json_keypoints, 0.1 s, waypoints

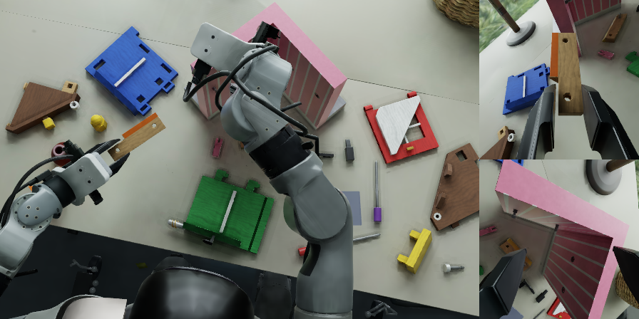R 415 21 225, 51 19 -84, 85 -29 45, 83. L 259 202 136, 78 -48 -41, -62 -68 -39, 22. Camera 77 -32 936, 25 5 -97, 20 -98 0
{"right": {"points": [354.0, -2.7, 325.1, 371.4, 35.8, 201.5, 458.7, 5.5, 247.5]}, "left": {"points": [165.9, 259.7, 184.9, 246.4, 188.3, 127.7, 272.3, 216.6, 144.1]}}

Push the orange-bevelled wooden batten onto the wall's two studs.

{"right": {"points": [353.5, -1.3, 325.8, 370.7, 36.8, 202.1, 458.0, 5.9, 247.8]}, "left": {"points": [200.3, 203.6, 210.5, 280.1, 136.1, 150.7, 291.9, 139.0, 166.5]}}
